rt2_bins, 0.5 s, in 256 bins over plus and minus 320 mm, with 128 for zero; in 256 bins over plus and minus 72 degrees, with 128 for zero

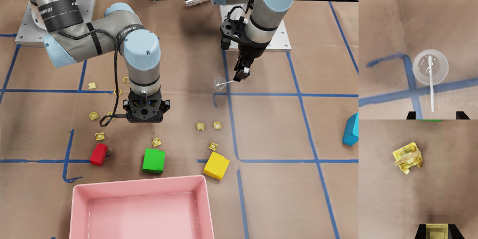R 424 -24 27, -1 0 -100, 1 -100 0, 20. L 294 255 85, -1 -8 -100, -98 19 0, 36. Camera 866 16 804, -49 6 -87, 2 100 6

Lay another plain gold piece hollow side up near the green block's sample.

0 128 128 126 128 128 128 223 128 126 121 132 127 127 180
